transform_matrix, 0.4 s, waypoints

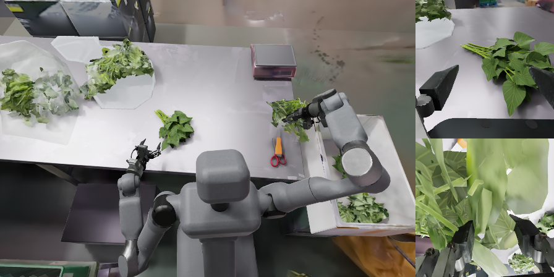R 452 -388 246, 34 38 -86, -63 77 9, 47. L 416 336 132, 92 -25 -30, -27 -96 -2, 88. Camera -182 50 1251, 47 -2 -88, -5 -100 -1
right matrix: -0.701 -0.626 0.343 0.452 -0.505 0.774 0.381 -0.388 -0.504 0.093 -0.859 0.246; gripper: 0.047
left matrix: 0.281 -0.267 0.922 0.416 -0.094 -0.963 -0.251 0.336 0.955 -0.016 -0.296 0.132; gripper: 0.088

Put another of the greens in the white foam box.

right matrix: -0.817 -0.410 0.405 0.422 -0.346 0.911 0.223 -0.555 -0.461 0.042 -0.887 0.248; gripper: 0.041
left matrix: 0.281 -0.267 0.922 0.416 -0.094 -0.963 -0.251 0.335 0.955 -0.016 -0.296 0.132
